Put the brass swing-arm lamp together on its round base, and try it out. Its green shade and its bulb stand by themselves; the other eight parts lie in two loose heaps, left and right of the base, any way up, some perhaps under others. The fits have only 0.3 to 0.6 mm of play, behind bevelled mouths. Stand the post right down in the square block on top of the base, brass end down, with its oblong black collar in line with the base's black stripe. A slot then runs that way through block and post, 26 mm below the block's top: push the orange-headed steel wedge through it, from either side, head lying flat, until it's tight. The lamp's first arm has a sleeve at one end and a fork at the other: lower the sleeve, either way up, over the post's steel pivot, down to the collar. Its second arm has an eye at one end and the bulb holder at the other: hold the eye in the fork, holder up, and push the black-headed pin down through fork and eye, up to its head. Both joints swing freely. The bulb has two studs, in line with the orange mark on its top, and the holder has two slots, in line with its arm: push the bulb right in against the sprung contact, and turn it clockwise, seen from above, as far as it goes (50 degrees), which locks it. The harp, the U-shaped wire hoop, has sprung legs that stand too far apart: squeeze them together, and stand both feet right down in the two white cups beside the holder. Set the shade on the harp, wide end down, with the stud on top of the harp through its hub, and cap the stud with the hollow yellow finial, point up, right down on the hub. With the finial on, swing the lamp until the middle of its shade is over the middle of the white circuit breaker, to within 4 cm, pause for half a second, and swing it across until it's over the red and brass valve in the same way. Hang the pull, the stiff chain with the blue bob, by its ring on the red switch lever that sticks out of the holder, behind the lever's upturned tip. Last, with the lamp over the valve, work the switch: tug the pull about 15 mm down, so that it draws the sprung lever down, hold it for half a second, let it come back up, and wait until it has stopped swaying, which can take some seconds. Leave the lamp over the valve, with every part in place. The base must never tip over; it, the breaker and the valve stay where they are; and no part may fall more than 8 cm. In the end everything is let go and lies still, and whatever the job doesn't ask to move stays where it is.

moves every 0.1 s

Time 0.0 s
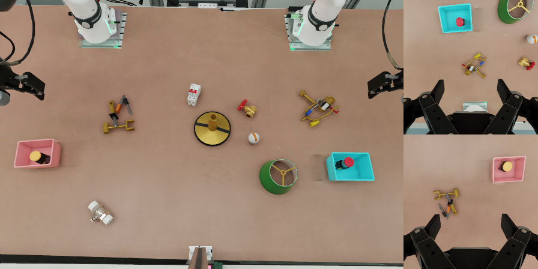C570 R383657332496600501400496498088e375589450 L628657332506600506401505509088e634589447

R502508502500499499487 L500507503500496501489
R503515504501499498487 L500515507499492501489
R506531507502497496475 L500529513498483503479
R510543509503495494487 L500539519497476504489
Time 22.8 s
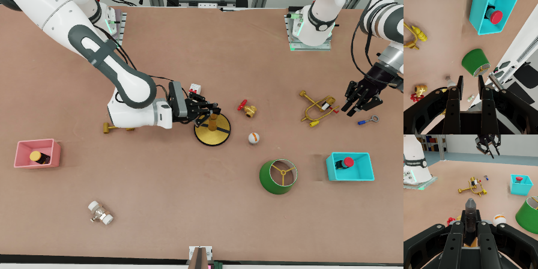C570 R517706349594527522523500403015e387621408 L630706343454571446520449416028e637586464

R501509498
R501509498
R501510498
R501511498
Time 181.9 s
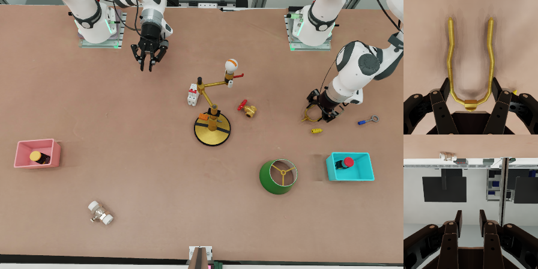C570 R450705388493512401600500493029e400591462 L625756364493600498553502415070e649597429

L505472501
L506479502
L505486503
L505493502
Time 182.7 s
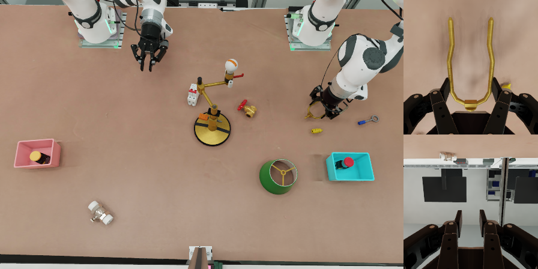C570 R450705388493512401600500493029e400591462 L626750365494600498553501415070e647594435

L501497498
L501498499
L501498499
hold
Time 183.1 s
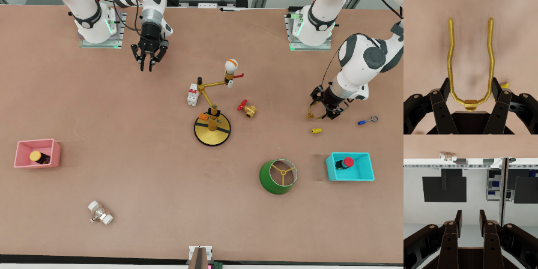C570 R450705388493512401600500493029e400591462 L627750365495600497553500415070e646593435

hold
hold
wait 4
L493495501
L488490502
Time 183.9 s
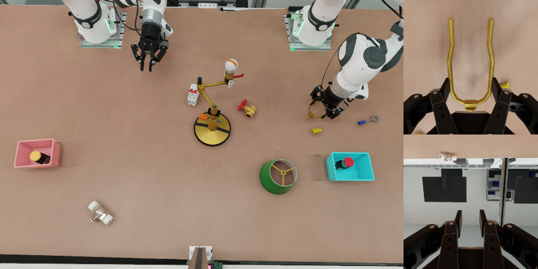C570 R450705388493512401600500493029e400591462 L626749365494600497553501415070e645593436

L478480505
L472471508
L463456512
L458445515499500496490
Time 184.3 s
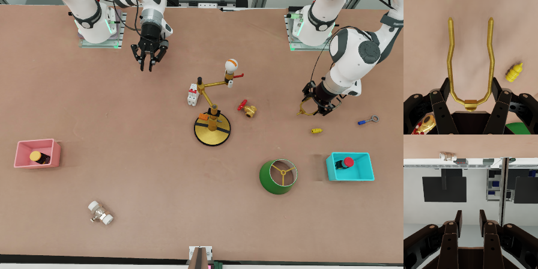C570 R450705388493512401600500493029e400591462 L611740367489599499553505415070e634590447

L456436517499501496490
L456431517497501495490
L453427515494504505490
L447425512492506515490
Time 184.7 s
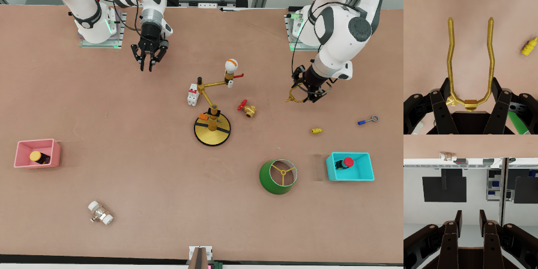C570 R450705388493512401600500493029e400591462 L597724373487599498552505415070e618588468

L447427510490508526490
L450433510489508532490
L455443511489509535490
L457450512489509536490
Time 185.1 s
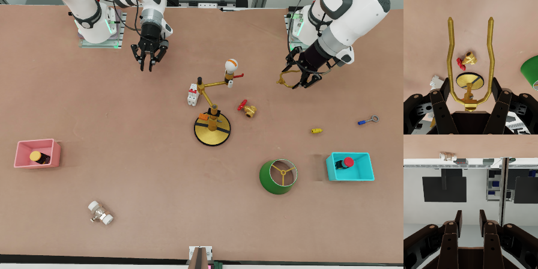C570 R450705388493512401600500493029e400591462 L581704376456589488542509410070e618590489

L459455511489508536490
L459457510489508536490
L460460509488507535490
L461461508488507535490
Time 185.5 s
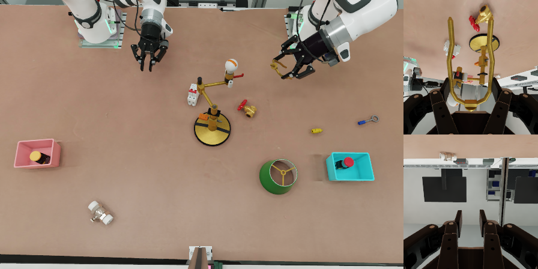C570 R450705388493512401600500493029e400591462 L567692379425564483530509405070e624590494

L461464507487506535490
L462466506487505536490
L459470503487504536490
L456474501488504536490
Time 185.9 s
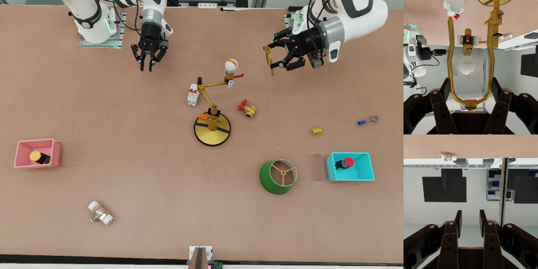C570 R450705388493512401600500493029e400591462 L555679383406528479522501402070e628589492

L451481496490503532490
L448486491493502528490
L450496487497502519490
L452503484501502511490
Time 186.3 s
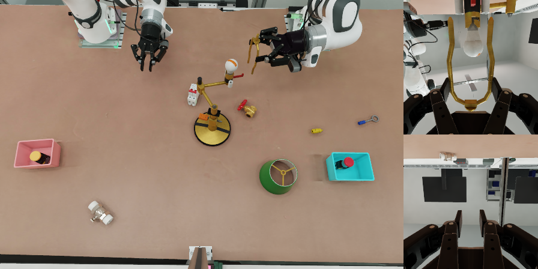C570 R450705388493512401600500493029e400591462 L541673384402500479521495402070e629586478

L457506483503502506490
L461506484503502503490
L468507486504501502490
L473508487504501500490
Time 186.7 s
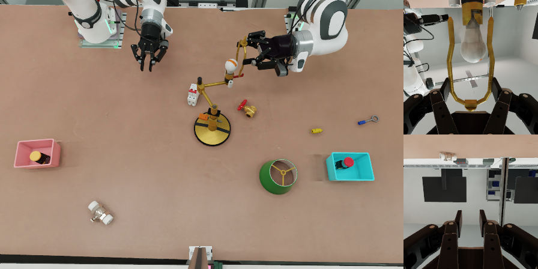C570 R450705388493512401600500493029e400591462 L532673381402496480520495402070e627586469

L476509488504501500490
L478509489504501500490
L483509490504501500490
L488510491504500500490
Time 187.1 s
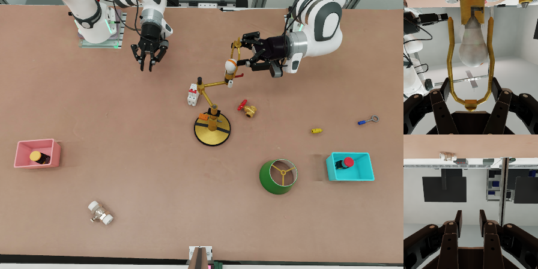C570 R450705388493512401600500493029e400591462 L527673380402496481520495402070e627586466

L492510492504500500490
L493509492504500500490
L493509493504501500490
L493509493504501500490
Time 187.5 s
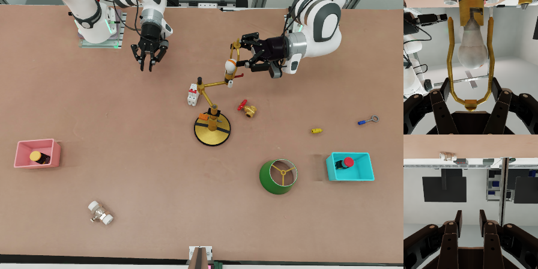C570 R450705388493512401600500493029e400591462 L527673380402496480520495402070e627586465

L494508494504501500490
L496506495503501500490
L498504496
hold
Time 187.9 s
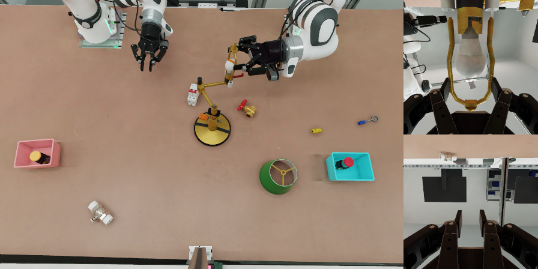C570 R450705388493512401600500493029e400591462 L525676378402496480520498402070e626587460

L502499501
L502498503
L502498504
L502498505
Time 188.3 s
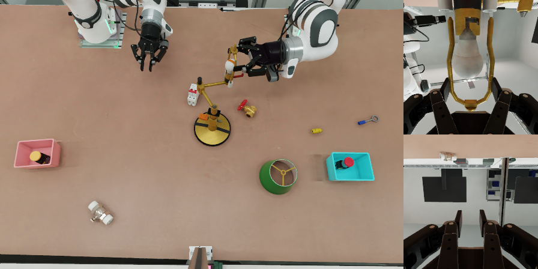C570 R450705388493512401600500493029e400591462 L525676377402496480520499402070e626587459

L502498504
L502498504
L502497503
L502497503
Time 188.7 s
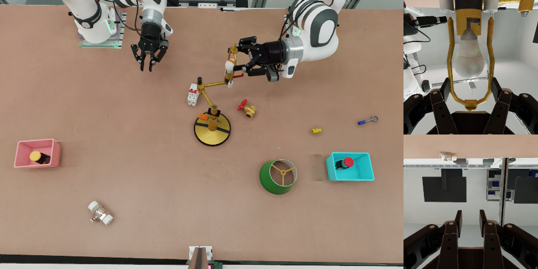C570 R450705388493512401600500493029e400591462 L525676378402496481519498402070e626587460

L502497502
L502499502
L502500502
L502501502
